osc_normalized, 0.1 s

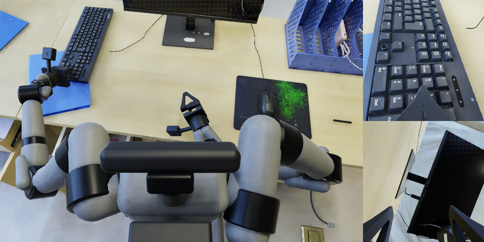R 368 -46 91, 95 29 -12, 2 34 94, 65. L 537 420 45, 80 -28 -53, -24 -96 14, 0. Camera -113 -9 859, 46 -1 -89, -1 -100 1

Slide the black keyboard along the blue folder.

[0.000, 0.000, 0.000, 0.000, 0.000, 0.000, -0.47, -0.058, 0.001, 0.004, -0.037, -0.009, 0.032, 1.00]
